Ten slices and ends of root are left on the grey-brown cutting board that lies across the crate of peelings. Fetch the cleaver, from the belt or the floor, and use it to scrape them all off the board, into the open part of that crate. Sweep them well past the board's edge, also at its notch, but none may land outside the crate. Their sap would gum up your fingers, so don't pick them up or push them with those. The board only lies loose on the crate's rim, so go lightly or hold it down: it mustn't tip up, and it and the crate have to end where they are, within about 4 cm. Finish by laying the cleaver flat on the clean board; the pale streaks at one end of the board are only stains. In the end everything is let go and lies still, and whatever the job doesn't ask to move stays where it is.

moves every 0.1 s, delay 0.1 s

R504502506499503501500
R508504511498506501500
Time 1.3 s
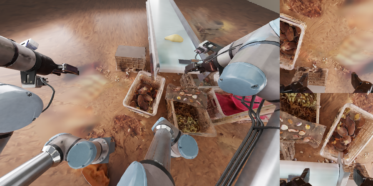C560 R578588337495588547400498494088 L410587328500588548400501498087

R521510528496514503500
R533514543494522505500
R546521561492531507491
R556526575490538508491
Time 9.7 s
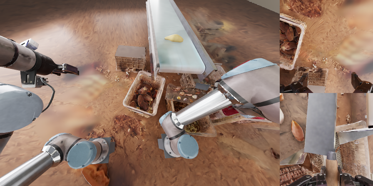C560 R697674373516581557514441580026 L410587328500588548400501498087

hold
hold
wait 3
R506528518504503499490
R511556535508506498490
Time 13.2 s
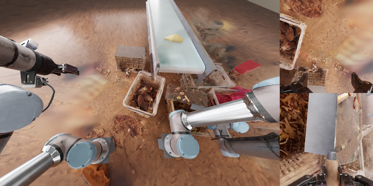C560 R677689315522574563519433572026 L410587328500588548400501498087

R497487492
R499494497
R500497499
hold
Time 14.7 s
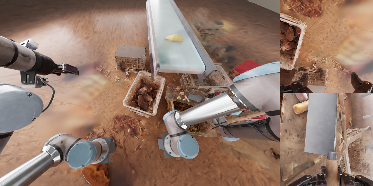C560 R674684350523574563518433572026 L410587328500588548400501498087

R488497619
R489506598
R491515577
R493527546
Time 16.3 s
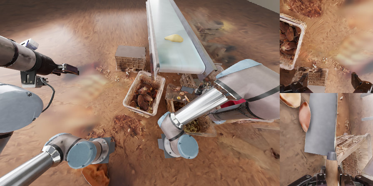C560 R666693369524573564517432572026 L410587328500588548400501498087

R479502440
R479502440
R479502440
R479502440
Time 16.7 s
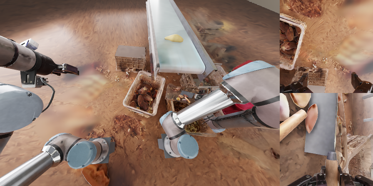C560 R661693354524573564517432572026 L410587328500588548400501498087

R480502440
R480502440
R480502440
R480498442
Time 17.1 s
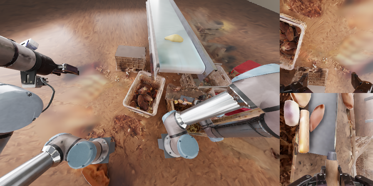C560 R656694339524573564517432572026 L410587328500588548400501498087

R480493443
R483477451
R485462458
R490468473
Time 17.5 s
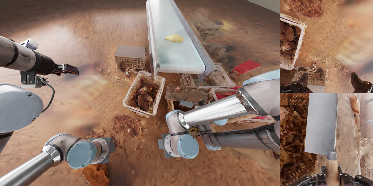C560 R652691326524573564517432572026 L410587328500588548400501498087

R494478485
R496489493
R498496498
hold
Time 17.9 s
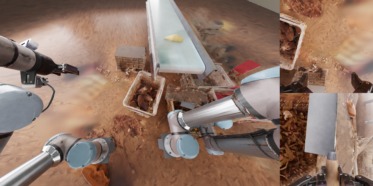C560 R650685323524573564517432572026 L410587328500588548400501498087

hold
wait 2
R499500516
R498499533
R497497562500498500490
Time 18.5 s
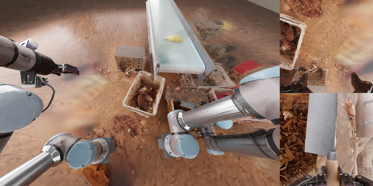C560 R650685324524573564517432572026 L410587328500588548400501498087

R496496587500495500490
R495495605500492500490
R493494616500490500490
R492494621500489500490
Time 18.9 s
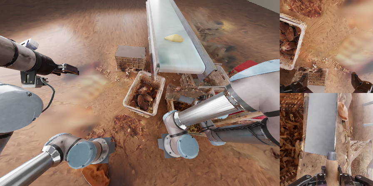C560 R650684345521573565514432572026 L410587328500588548400501498087

R491494623500489500490
R491494623499488500490
R491494623499488499490
R492499612499487499490
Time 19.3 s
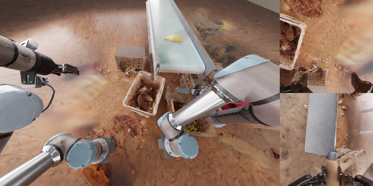C560 R649682374514574566507433573026 L410587328500588548400501498087

R492504600499487499490
R494518570500490500490
R496530544500493500490
R498534521500496500490
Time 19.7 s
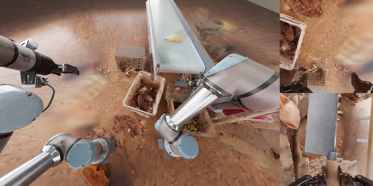C560 R647684396508574567499433574026 L410587328500588548400501498087

R499534507
R499523501
R500512499
R500505496
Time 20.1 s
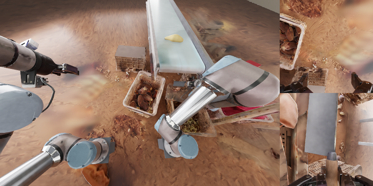C560 R647691398507574567498433574026 L410587328500588548400501498087

R500502493
R499502479
R498502467
R497501454
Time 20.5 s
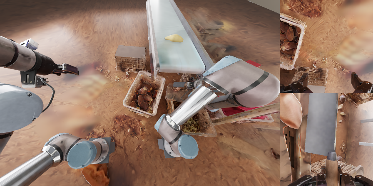C560 R647692395507574567498433574026 L410587328500588548400501498087

R497501443
R496502438
R496502436
R496502435
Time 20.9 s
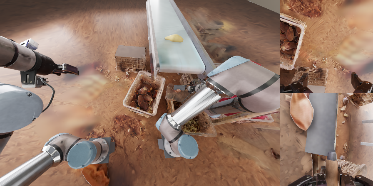C560 R646692381507574567498433574026 L410587328500588548400501498087

R496502436
R496502436
R496502436
R495502436
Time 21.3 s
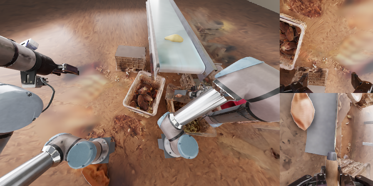C560 R644693366507574567498433574026 L410587328500588548400501498087

R495502436
R495502436
R495502436
R495499437
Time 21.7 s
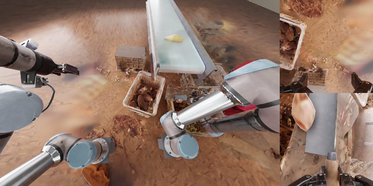C560 R643694350507574567498433574026 L410587328500588548400501498087

R496495439
R496478447
R497462456
R497467471
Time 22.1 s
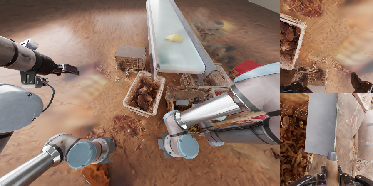C560 R642691336507574567498433574026 L410587328500588548400501498087

R498477484
R498488492
R499496497
hold
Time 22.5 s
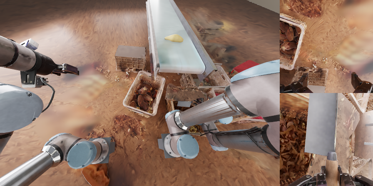C560 R642685332507574567498433574026 L410587328500588548400501498087

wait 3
R502501504497501500490
R504502508494502501490
R510506520485504502490
R515509531478506504490
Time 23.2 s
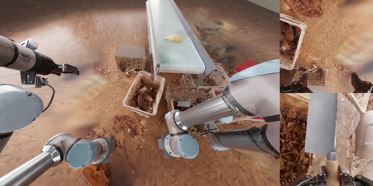C560 R642686333507576565499435576026 L410587328500588548400501498087

R521513545468508505490
R525516556461510506490
R527518561458511506490
R527518564457511506490
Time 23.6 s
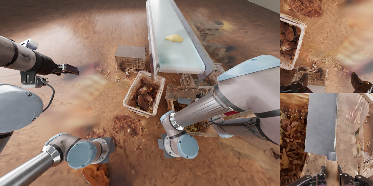C560 R648690344506591542508458590026 L410587328500588548400501498087

R522519555463509505490
R517520545469507504490
R511522530479505502490
R506524519487503501490
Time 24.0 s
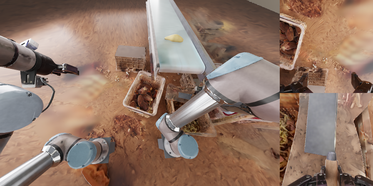C560 R653694356503599513516487598026 L410587328500588548400501498087

R503521510493501500490
R502518505497501500490
R501512502
R501507501
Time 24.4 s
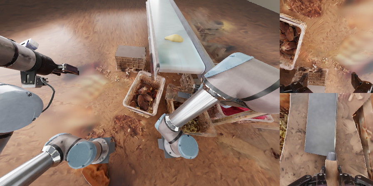C560 R654699358503600507517493598026 L410587328500588548400501498087

R501504501
R500502501
hold
hold
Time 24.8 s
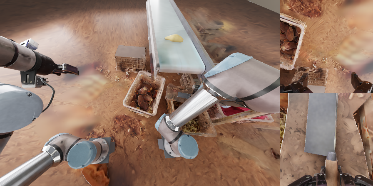C560 R654700359503600507518493598026 L410587328500588548400501498087

hold
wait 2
R500500500500500500527
R500500500500500500527
R500499500500500500527
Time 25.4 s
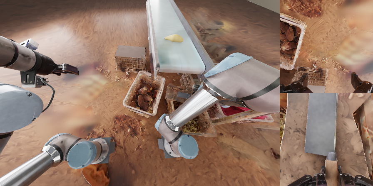C560 R654700359503600507518493598026 L410587328500588548400501498087

R500499500500500500527
R500494499500500500527
R500490499500500500511
R500476499
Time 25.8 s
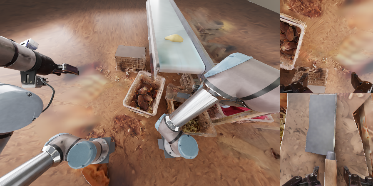C560 R654700359503600507518493598053 L410587328500588548400501498087

R500463499
R500446498
R500432498
R499425497
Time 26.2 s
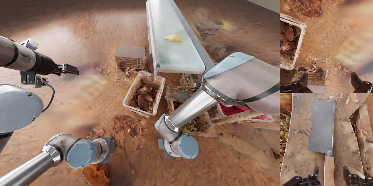C560 R654691358503600507518493598053 L410587328500588548400501498087

R499421497
R499433497
R499446497
R500464498
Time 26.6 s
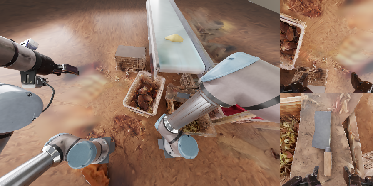C560 R653673358503600507518493598053 L410587328500588548400501498087

R500478499
R500488499
R500493500
R501496500
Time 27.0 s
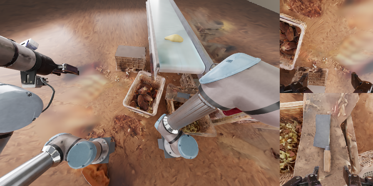C560 R653668358503600507518493598053 L410587328500588548400501498087

R501498500
hold
hold
hold
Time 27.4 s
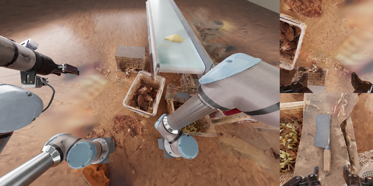C560 R653668358503600507518493598053 L410587328500588548400501498087

hold
hold
hold
hold
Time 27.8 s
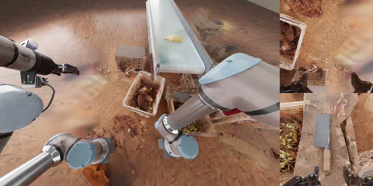C560 R654668358503600507517492598053 L410587328500588548400501498087

hold
hold
hold
hold
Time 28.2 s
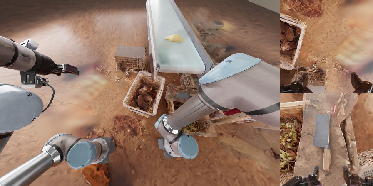C560 R654668358503600507517492598053 L410587328500588548400501498087

hold
hold
hold
hold
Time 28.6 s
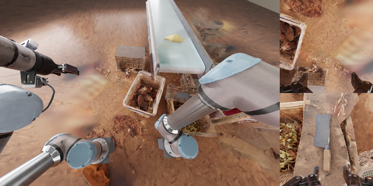C560 R654668358503600507518493598053 L410587328500588548400501498087

done
